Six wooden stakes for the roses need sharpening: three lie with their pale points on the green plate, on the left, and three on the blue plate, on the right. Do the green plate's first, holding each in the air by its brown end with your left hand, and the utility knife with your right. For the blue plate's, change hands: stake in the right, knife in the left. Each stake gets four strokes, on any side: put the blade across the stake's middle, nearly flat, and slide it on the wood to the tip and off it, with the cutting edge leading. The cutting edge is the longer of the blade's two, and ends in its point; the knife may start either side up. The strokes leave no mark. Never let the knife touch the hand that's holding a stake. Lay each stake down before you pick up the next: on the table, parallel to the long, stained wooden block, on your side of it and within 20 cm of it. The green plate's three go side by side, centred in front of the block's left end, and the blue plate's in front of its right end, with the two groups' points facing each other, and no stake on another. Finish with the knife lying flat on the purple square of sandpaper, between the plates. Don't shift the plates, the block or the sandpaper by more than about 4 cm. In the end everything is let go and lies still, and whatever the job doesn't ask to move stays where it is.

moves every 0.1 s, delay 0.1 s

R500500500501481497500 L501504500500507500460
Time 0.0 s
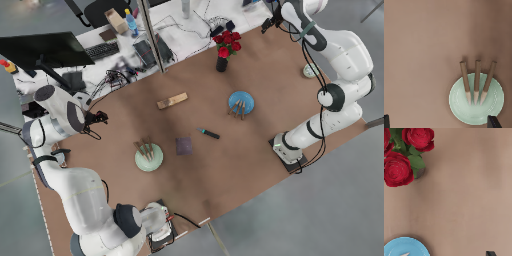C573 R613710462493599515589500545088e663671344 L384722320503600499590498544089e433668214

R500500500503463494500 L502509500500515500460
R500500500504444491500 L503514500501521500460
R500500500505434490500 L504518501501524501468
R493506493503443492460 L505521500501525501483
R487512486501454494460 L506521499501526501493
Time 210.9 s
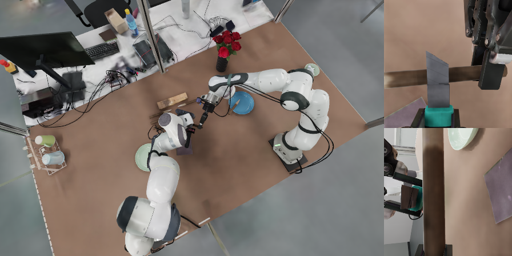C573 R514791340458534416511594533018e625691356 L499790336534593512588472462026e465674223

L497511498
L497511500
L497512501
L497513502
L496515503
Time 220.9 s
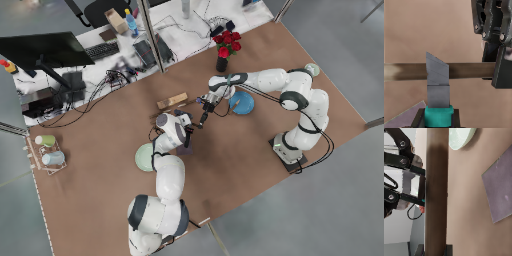C573 R515792341458534416511594533019e625691357 L498795337538592511587469461026e473678225

L501504498
L500504499
R499498499 L500503498
R499497499 L500502498
R500500500 L500500500
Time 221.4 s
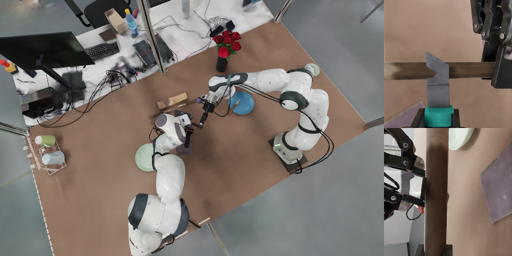C573 R515793341458535416512594533018e625691357 L498796337539591511586467461026e473679226

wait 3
L501501500
L502503500
L492504504
L481504507
L467506512
R499499498 L459507514
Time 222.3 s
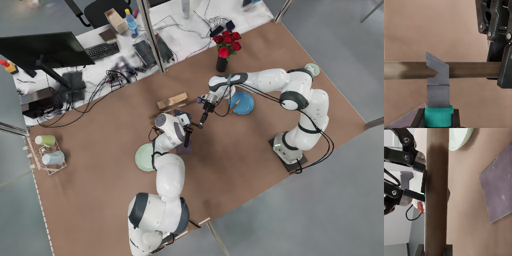C573 R515793341458535416512594533019e625691357 L494797340539591512586468461026e473679227

R500499498 L467505511
R500499498 L468506512
L468507513
L473506511
L468506513
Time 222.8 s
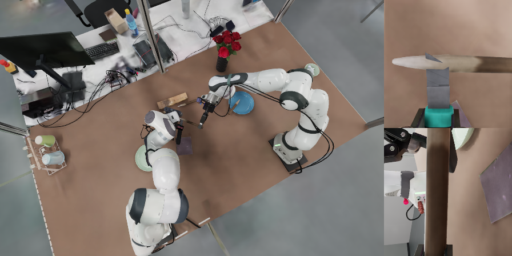C573 R515793341458535416512594533019e625691357 L482799344540591512586468461026e472681233

L464505513
L470504511
L478488503
R499502503 L488470495
R499502504 L497468492
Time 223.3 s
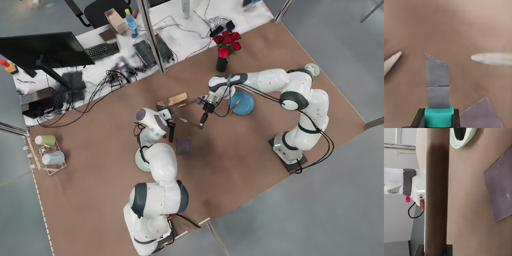C573 R515792340459534416510594533019e625691357 L469801348538592512587469462026e472684238

R499502504 L514469484e489482475
R499502504 L531473477498501497490e488480470
R499502504 L543476471498500497490
R499502504 L549483468497499497490
R499502503 L549488467497499497490
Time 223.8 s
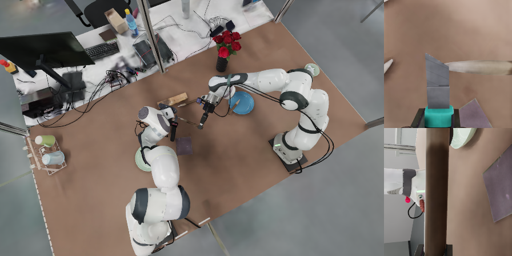C573 R515792340458534416511594533019e625691357 L478793347537592513587471459026e474682232

R499501502 L544492468497499497490
R499501501 L539495471497498497490
L533497474498498497490
L528497477498498496490
L525497479498498496490
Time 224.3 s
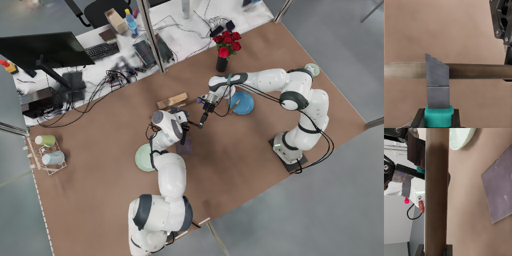C573 R515792341458534416511594533018e625691357 L492794341536592512587472459026e476680226

L520495482498498495490
L515497486498498495490
L510500489498497495490e489493497
L507502491498497495490
L504503493498497496490
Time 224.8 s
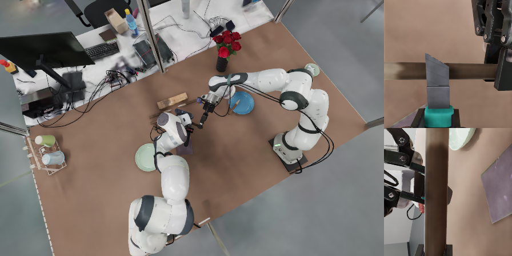C573 R515792341458534416511594533018e625691357 L498795339537592512586471459026e477681224

L502504495498498497490
L501504496499498497490
L501503497499499498490
L501504498
L501504498
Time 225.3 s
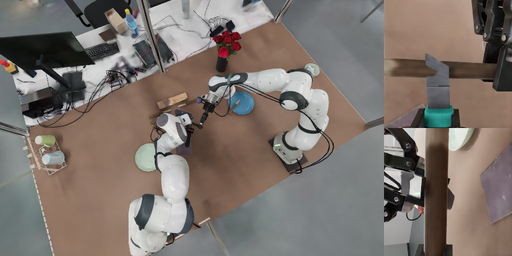C573 R515793341458535416512594533018e625692357 L499797338538592511586469461026e477681225

R500500500 L500500500
R500500500500500500490 L500500500
hold
hold
hold
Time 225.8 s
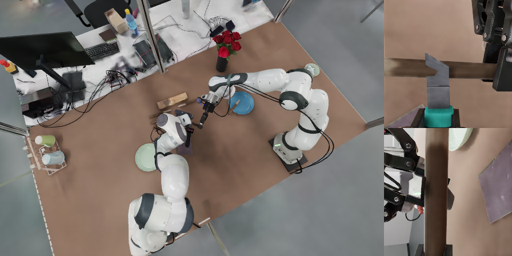C573 R515793341458535416512594533018e625692357 L499798338539591511586468461026e477681226

L501501500
L502502500
L491503504
L481504507
L468506512
R501499499 L459507515
L467505512
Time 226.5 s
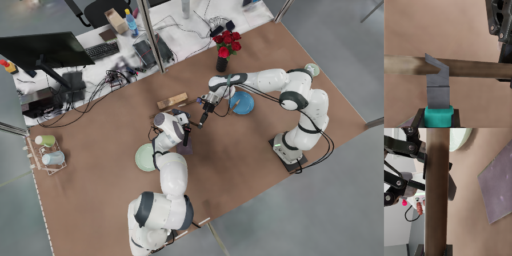C573 R514794341457535417512594533019e625692357 L493799341539591512586468461026e477682228

L467506513
L468507514
L474506512
L469506513
L465504514
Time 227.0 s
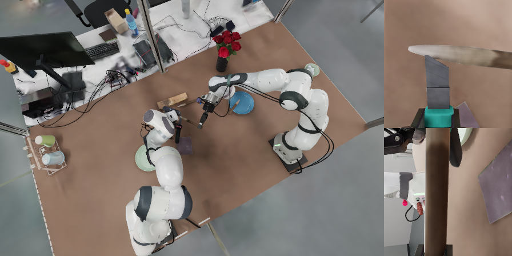C573 R514793341458535416513594533019e625692357 L478802346539591512586468461026e476684235

L471502512
R501501501 L473487507500500502490
R501501502 L475474501500500503490
R501501502 L483472497500501503490
R511501500503499500490 L484463490499501503490
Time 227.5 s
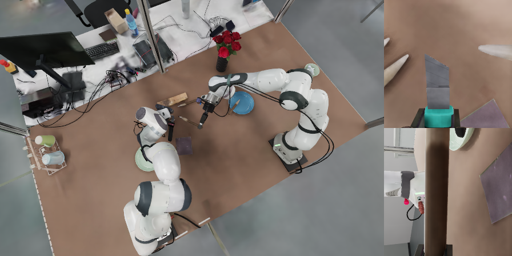C573 R514793341458534416512594533018e625692357 L467801350536592512588471461026e475686239

R520501498505497499490 L486456484498500503490e488479471
R524501497506497499490 L490455481498499502490e485477469
R532502502512493498490 L493453478498498502490
R537503509518491497490 L495456474498498502490
R533506522522489497490 L498470475497498500490
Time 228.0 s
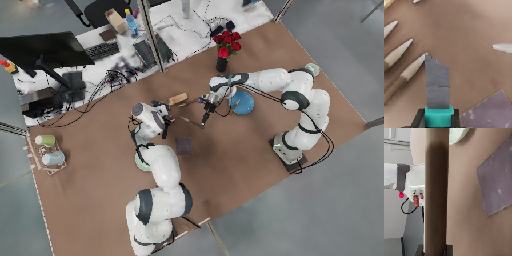C573 R519794341462539416510592538018e626690356 L460788350528595514589480460026e476683234

R526509532525488497490 L500483476496498497490
R516513538525488497490 L501495479496498496490
R506515541525488498490 L499500481496498496490
R497516542525488498490 L499500483496498496490
R492517543526487498490 L500499484496498496490
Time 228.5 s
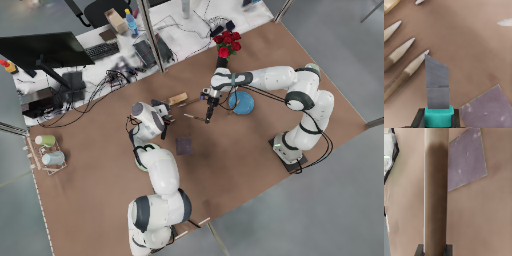C573 R528796354476562425503578563018e629687354 L460783348526596514590482460026e475681229

R488519543526487497490 L501497487497498496490
R485521544525488497490 L503496491498499496490
R483522544525488497490 L504495495499500496490
R482522545524488497490 L504496499
R482522546524488497490 L502497501
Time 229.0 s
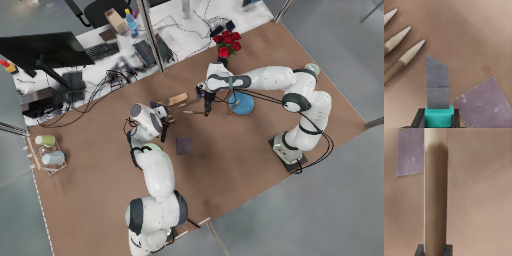C573 R527801369488582444490555583018e626689354 L460783344528595511590478462026e471678227

R482521546525489497490 L500499502
R482521546525489497490 L499501502
R482521545525489497490 L499501502
R482522544525488497490 L499502502
R481524544525488498490 L499502502
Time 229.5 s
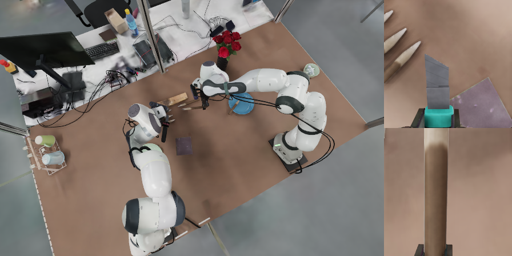C573 R524807385498595468476530592018e620694353 L460782343530595511589476462026e469677227

R482526541525488498490 L499501502
R483528538526488499490 L499501502
R484533531520491499490 L499501502
R486535524514494500490 L499501502
R489528517509497500490 L498501502
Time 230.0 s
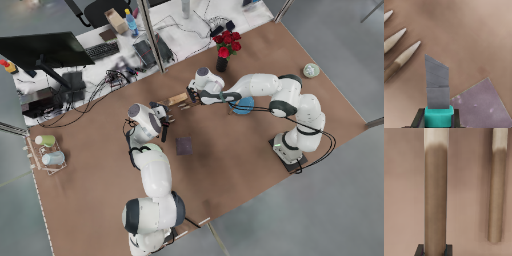C573 R521817398503600494462507592018e614699352 L460782343530595511589476462026e469677227

R490525514507499500490 L498501502
R490521510505499500490 L497501502
R490514507505500500490 L497501502
R490512506505500501490 L498501502
R490511505505500501490 L498501501
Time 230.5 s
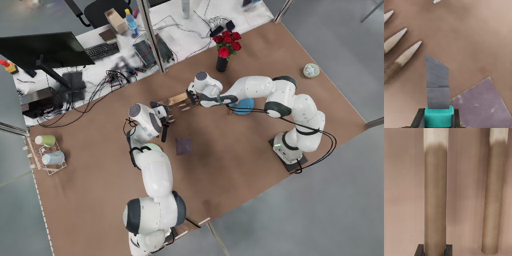C573 R520826401504600497461504592018e611703353 L460782344529595511589477462026e470678227

R491511505504500501490
R492511504504500500490
R492511504504500500490
R491510504504500501490
R490510505504500501490 L502499500
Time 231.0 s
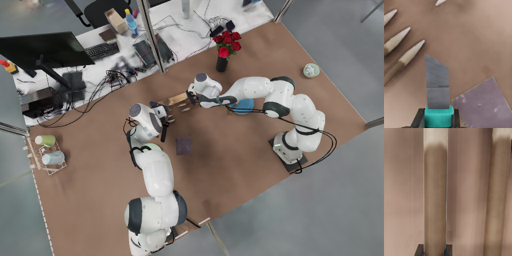C573 R521830401504600497461504592018e610705353 L459783344528595511590478462026e471678227

R490510505504500501490 L502499500
R491510504504500501490 L502499500
R491509504504500501490 L502499500
R491507504504500501490 L502499500
R491504504504500501490
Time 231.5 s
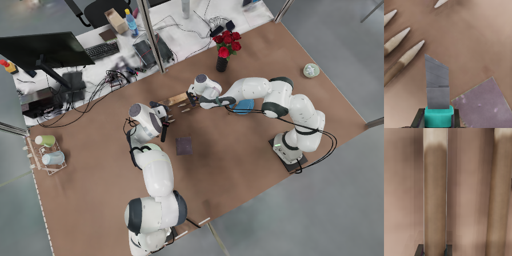C573 R520833401504600498461504592018e609707354 L460782344528595511590478462026e471678227

R491502504504500501490
R491501504504500501490
R491501504504500500490
R492502503504500500490
R494502502
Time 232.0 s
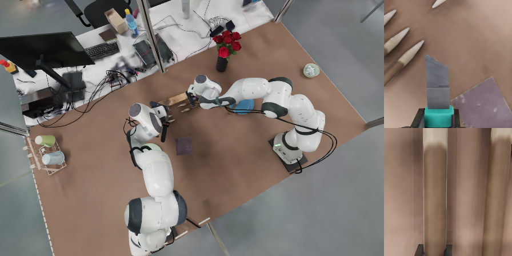C573 R519833402503600499461502592018e609707354 L460782344528595511590478462026e471678227

R497502501
hold
hold
R502499501
hold
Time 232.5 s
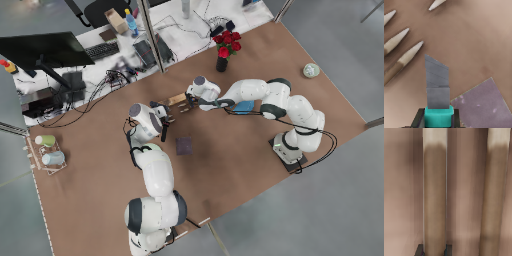C573 R518834402504600502461500592018e608708353 L460782344528595511590478462026e471678227

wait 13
R502499498499500501490
R504499498498500503490
R505499498498500503490
R506499497498500503490
R506499497498500502514
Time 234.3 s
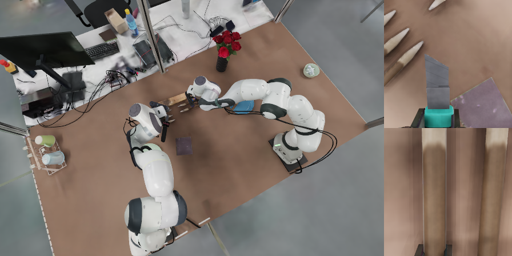C573 R518834402502600502461499592018e608708353 L460782344528595511590478462026e471678227

R505498497498500502514
R503498497498499502514
R503498498498499502506
R503499498
R503499499
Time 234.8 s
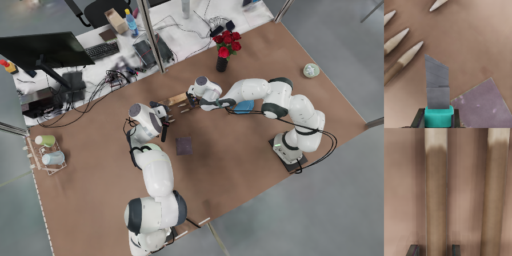C573 R519834402501600502461499592032e609707353 L460782344529595511590477462026e471678227

R502499499
hold
R499500498
R498501498
R498501499
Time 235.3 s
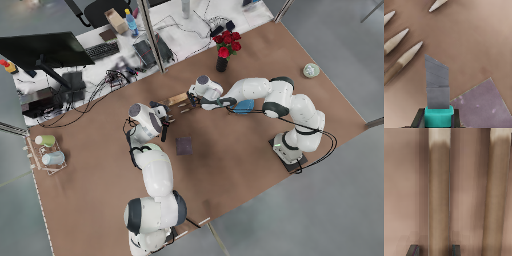C573 R520834402500600500460500592032e610705354 L460782344529595511590477462026e470678227

R499484500
R499467500
R501459500500508499509
R505456498499515498509
R510462497499523498508
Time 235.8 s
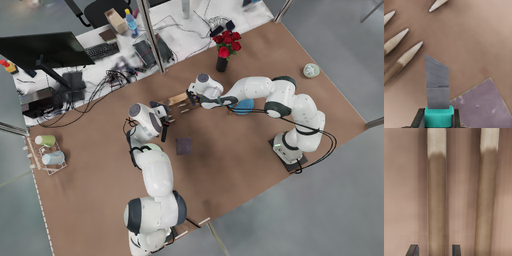C573 R518826402498600500463499593037e612703353 L460782344529595511590477462026e470678227

R513469497499527498500
R517476496500529497500
R518479494500530497500
R520480492500530497500
R522481490500530497500
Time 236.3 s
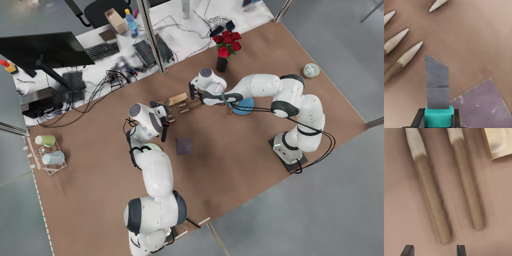C573 R521815401498600499498501600041e617695350 L460782344529595511590477462026e470678227

R524482490500530497500
R526483490500530497500
R527485490500530497500
R527487490501530498500
R527489489501530498500
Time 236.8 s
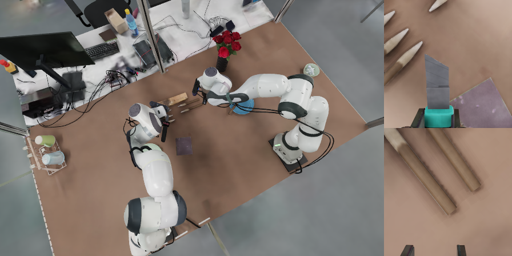C573 R529810398499600499530501595041e622689346 L460782344529595511590477462026e470678227

R526491489501530499500
R525493490501530499500
R525494491501530500500
R524494491501530500500
R524494491502530500500
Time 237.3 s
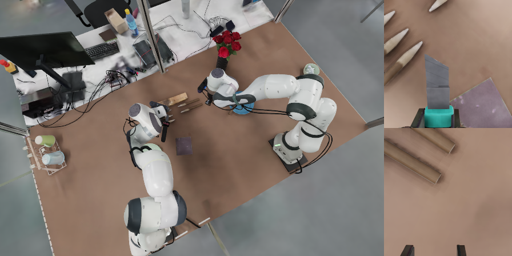C573 R538808395500600498562501579041e628683342 L460782344529595511590477462026e470678227

R524493491501530500500
R523493491500530500500
R523492491500530500500
R523492492499530500500
R522492491499530500500
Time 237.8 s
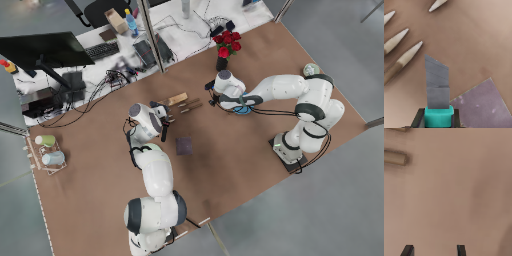C573 R548807391500600497586501551041e635678339 L460782344529595511590477462026e470678227

R522492491499530500500
R521492491499530500500
R521492491499530500500
R521493491499531501500
R521493492499531501500
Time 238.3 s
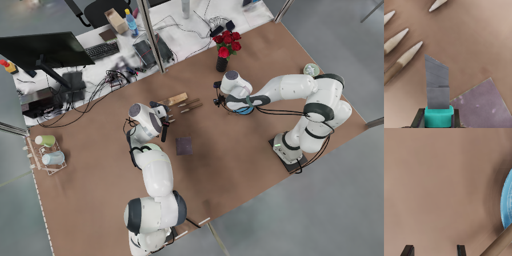C573 R557807388500600495598501517041e642675337 L460782344529595511590477462026e470678227

R521493491499530501500
R520493491499530501500
R520493491499530501500
R519494491499530501500
R518495492499530501500
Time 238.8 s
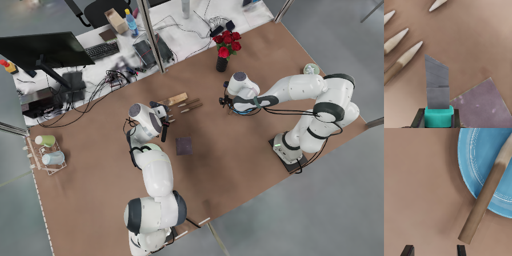C573 R566807384498600492598500481041e650672336 L460782344529595511590477462026e470678227

R517496493499530501500
R515498495498530501500
R513500497498529501500
R507499500499522501500
R503501502500514501500
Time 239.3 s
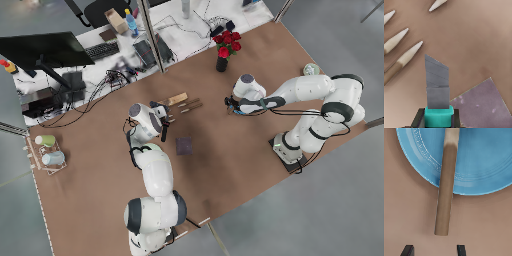C573 R574808380495599491586499448041e656670334 L460782344529595511590477462026e470678227

R499502504501508501500
R498503505501506501500
R497504506501505500500
R496505506501504500500
R496506507501504500500
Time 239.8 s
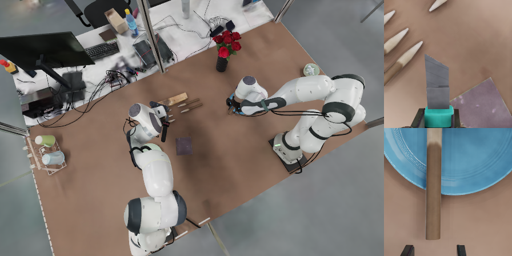C573 R576811379494599491582499442041e657670334 L460782344529595511590477462026e470678227

R495505507501504500500
R494504508501503500500
R493503508
R493502509
R493502509
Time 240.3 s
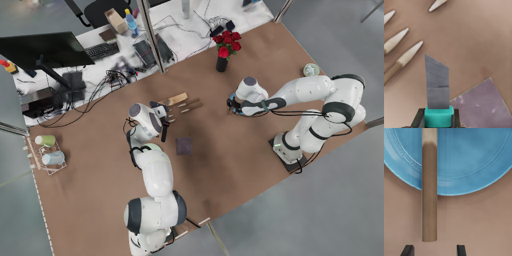C573 R577812379494599491581500441041e657670334 L460782344529595511590477462026e470678227

R493502509
R493502508
R494501507
R494500506
R495499504
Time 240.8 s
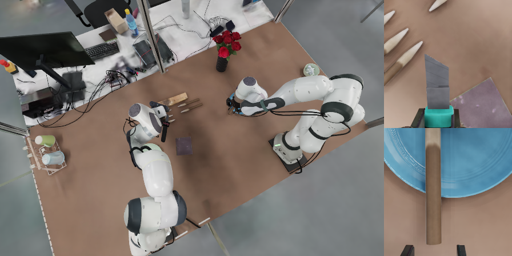C573 R576812380493599492580500440041e655670334 L460782344529595511590477462026e470678227

R497499502
hold
R501499498
R502499497
R502499497
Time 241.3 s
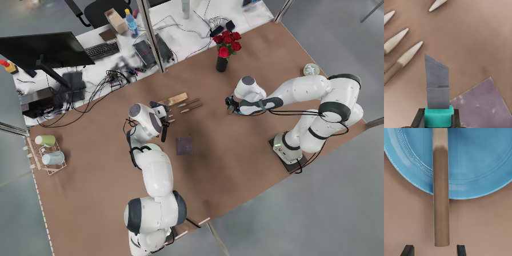C573 R574812382493599492580501440041e654671335 L460782344529595511590477462026e470678227

R502499497
R502499497
R501499498
R501498498
R500498498
R500498499
R500498499
R501498499
R501498499
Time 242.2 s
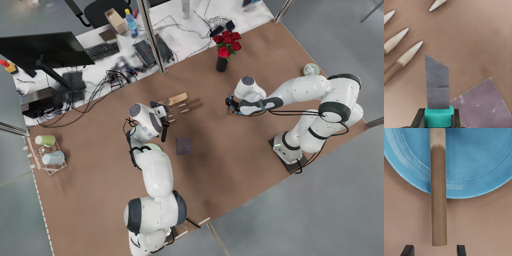C573 R574812381494599492580500440041e654671335 L460782344529595511590477462026e470678227

R501498499
R501498499
R501511501
R502521501
R502526502
R502532503
R501534505
R500533505
R499530504
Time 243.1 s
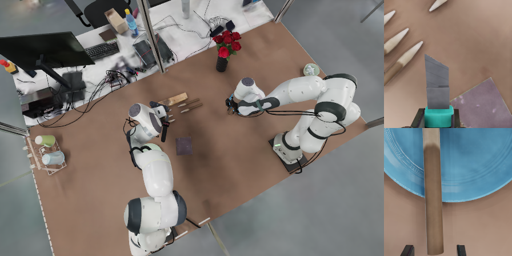C573 R576819381494599490579499438041e650672336 L460782344529595511590477462026e470678227

R498524504
R498521504
R498520504
R497520504
R498520505
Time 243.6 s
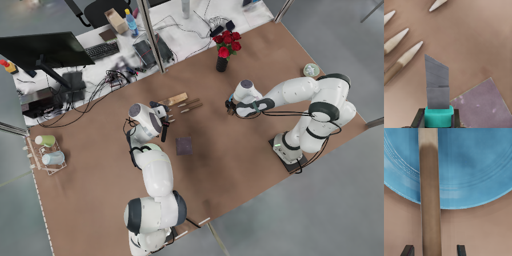C573 R576823381494599490579498438041e645673337 L460782344529595511590477462026e470678227

R498519505
R498516506
R498513506
R498511506
R498511506
